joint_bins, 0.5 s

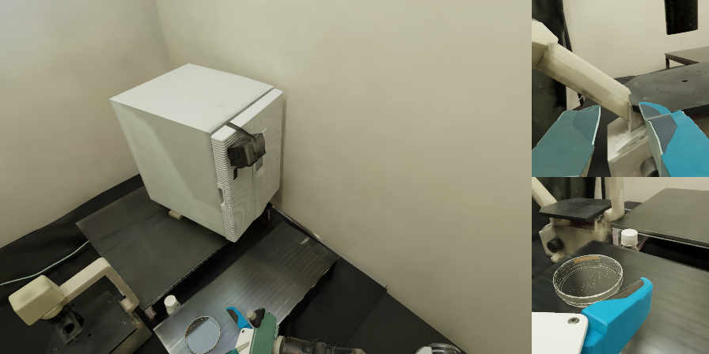R joints 30 51 -20 15 -14 125, 332 -117 197, 90 37 -24, 38 -93 0, 142. L joints -2 88 -35 0 -50 148, 509 233 210, 100 -9 3, -8 -98 -15, 43. Camera 34 5 1041, 50 -56 -66, -76 -65 -1

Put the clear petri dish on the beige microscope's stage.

131 185 124 123 77 140 242 128 128 128 128 128 128 75
